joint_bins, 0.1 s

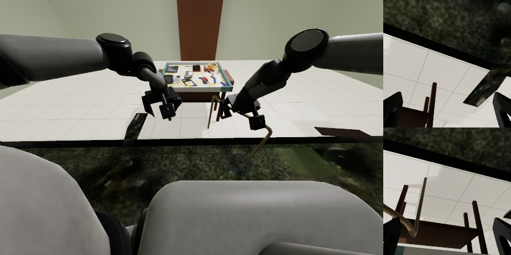R joints -84 66 -69 -122 -44 -51 -49, 414 -110 87, 32 11 -94, -31 95 1, 89. L joints -79 72 -66 -120 -15 -26 -78, 428 174 91, 16 6 -99, -40 92 -1, 89. Torso joints 240. Base. Camera 66 58 373, 69 0 -72, 0 -100 0

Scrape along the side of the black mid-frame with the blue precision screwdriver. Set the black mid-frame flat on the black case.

128 128 128 128 128 128 128 253 128 128 128 128 128 128 128 255 128 132 127 128
